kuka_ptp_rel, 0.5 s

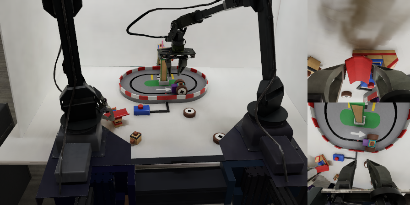R joints 34 19 9 -1 58 28, 359 -44 156, 6 5 -100, 12 -99 -4, 30. L joints 13 5 69 -73 32 -31, 204 224 58, 18 -47 -86, 93 36 0, 43. Camera -723 124 713, 84 -6 -55, -7 -100 0

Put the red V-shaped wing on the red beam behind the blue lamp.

R: GRIP(30.5)
L: PTP_REL {A1 -0.05, A2 0.72, A3 0.13, A4 -1.39, A5 -0.22, A6 1.32}
L: GRIP(0.0)
